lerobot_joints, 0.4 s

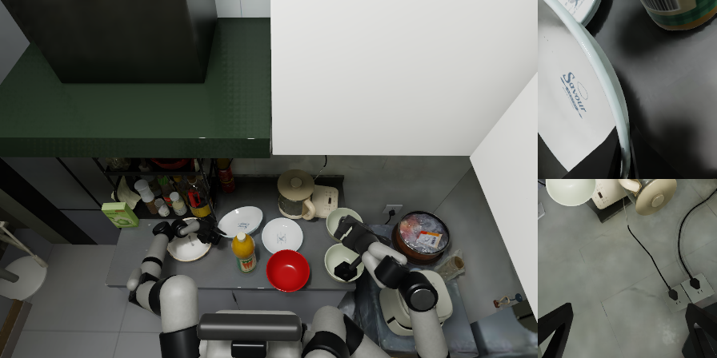R joints 50 68 126 -142 25 -40 -82, 279 -258 489, 77 5 -64, 31 84 43, 89. L joints -18 35 -19 -64 -28 -56 -56, 456 170 62, 5 -70 -72, -74 45 -49, 6. Camera -108 -43 1290, 56 2 -83, 1 -100 -2
{"right_j1.pos": 49.5, "right_j2.pos": 67.6, "right_j3.pos": 125.7, "right_j4.pos": -142.3, "right_j5.pos": 25.4, "right_j6.pos": -40.2, "right_j7.pos": -82.3, "right_grip.pos": 99, "left_j1.pos": -18.3, "left_j2.pos": 35.1, "left_j3.pos": -19.0, "left_j4.pos": -64.0, "left_j5.pos": -28.4, "left_j6.pos": -56.4, "left_j7.pos": -56.5, "left_grip.pos": 7}

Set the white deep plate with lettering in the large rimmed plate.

{"right_j1.pos": 49.4, "right_j2.pos": 67.9, "right_j3.pos": 125.7, "right_j4.pos": -141.8, "right_j5.pos": 25.6, "right_j6.pos": -40.3, "right_j7.pos": -82.6, "right_grip.pos": 99, "left_j1.pos": -14.8, "left_j2.pos": 49.4, "left_j3.pos": -24.5, "left_j4.pos": -72.9, "left_j5.pos": -5.3, "left_j6.pos": -53.3, "left_j7.pos": -57.7, "left_grip.pos": 0}
